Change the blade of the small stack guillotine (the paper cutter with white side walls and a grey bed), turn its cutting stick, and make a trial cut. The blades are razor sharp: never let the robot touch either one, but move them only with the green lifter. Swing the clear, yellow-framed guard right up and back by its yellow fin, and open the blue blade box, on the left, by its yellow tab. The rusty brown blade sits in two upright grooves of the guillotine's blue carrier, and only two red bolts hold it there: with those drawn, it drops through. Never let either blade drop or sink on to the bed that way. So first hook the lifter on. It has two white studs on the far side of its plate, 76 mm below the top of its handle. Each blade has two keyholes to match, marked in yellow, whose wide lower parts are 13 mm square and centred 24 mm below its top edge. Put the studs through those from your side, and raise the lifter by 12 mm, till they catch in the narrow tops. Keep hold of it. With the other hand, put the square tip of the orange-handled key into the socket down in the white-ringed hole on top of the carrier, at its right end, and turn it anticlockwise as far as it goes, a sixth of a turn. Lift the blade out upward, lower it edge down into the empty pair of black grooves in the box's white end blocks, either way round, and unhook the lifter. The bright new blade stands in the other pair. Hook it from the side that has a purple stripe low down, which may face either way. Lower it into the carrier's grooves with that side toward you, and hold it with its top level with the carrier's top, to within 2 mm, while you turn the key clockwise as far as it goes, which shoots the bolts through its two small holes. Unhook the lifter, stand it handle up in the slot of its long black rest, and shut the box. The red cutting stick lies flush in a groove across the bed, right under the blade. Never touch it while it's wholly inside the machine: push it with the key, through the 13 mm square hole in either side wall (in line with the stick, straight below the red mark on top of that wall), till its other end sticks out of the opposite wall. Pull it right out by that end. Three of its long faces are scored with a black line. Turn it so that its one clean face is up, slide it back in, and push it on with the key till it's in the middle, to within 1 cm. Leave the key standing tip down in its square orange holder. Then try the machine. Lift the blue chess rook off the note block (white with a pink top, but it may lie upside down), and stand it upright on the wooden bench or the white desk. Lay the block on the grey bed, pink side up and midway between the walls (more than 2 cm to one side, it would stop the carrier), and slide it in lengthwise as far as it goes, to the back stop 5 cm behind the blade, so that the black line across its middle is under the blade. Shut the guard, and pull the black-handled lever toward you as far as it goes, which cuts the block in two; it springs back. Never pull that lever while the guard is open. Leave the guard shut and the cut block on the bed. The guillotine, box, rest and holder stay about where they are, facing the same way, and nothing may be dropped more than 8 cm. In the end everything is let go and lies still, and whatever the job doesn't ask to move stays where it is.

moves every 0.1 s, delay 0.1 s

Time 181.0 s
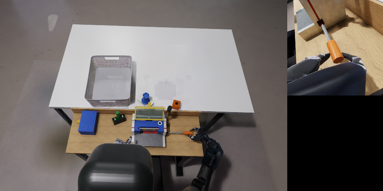C562 R574794341415549520538529588024e570766260 L482766324538529588538409514025e426775233

R498503502500498501490
R496503501
R496503502
R498501502
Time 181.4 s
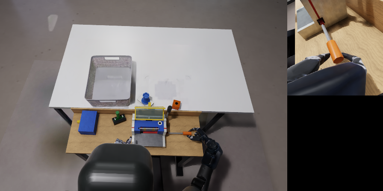C562 R574796341415549519536530588024e570766260 L482766324538529588538409514025e426775233

Re505498498
Re505498498
R503500499
R505499500
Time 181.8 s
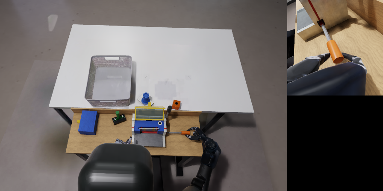C562 R571796342414548518534529589024e571766261 L482766324538529588538409514025e426775233

R503499500
hold
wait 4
R497501498
R495501496
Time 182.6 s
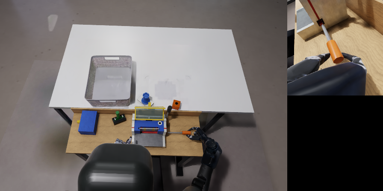C562 R573796341414548518535529589024e571765260 L482766324538529588538409514025e426775233

R491501496
R489501498
R487501499
R488501500
